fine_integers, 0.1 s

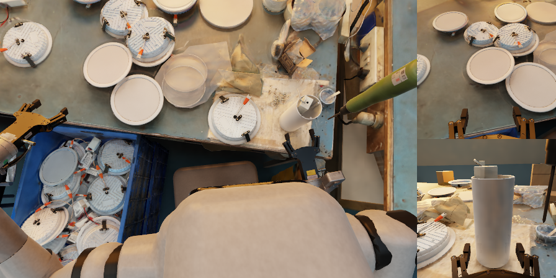R 231 -256 60, 100 6 1, 6 -100 0, 70. L 364 431 188, 75 -33 -58, -40 -91 -1, 70. Camera 127 42 778, 18 -2 -98, -12 -99 0
23075,-25643,6046,-21814,-642,-21928,7000,36391,43084,18750,25815,-5505,13341,7000

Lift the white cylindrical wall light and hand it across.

24652,-25555,6014,-21812,-701,-21891,7000,36391,43084,18750,25815,-5505,13341,7000
